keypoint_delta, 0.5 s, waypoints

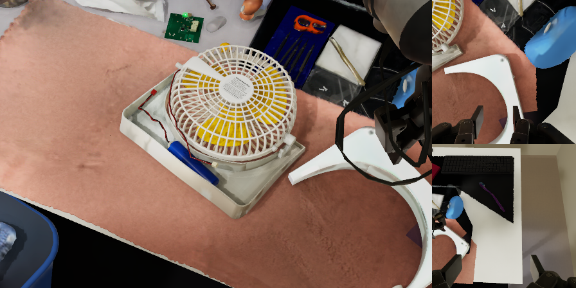R 463 336 211, 17 88 44, 93 0 -36, 88. L 254 633 395, -3 100 2, 94 2 34, 42. Camera 737, 5 85 53, 100 -5 0

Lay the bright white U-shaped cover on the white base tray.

R500500500 L529549495520498522495501467
